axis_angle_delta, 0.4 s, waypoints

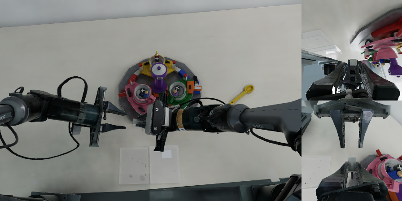R 225 43 89, 20 82 -54, 98 -13 17, 16. L 228 101 101, 1 -79 -61, 98 -13 18, 37. Camera 2 0 695, 43 2 -90, -4 -100 -4

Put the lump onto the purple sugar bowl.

right position: 0.0 0.0 0.0; rotation: -0.78 -0.54 -0.31 0.1; gripper: 0.0
left position: 0.1 -3.0 -2.0; rotation: 0.89 -0.46 -0.02 1.1; gripper: 3.7
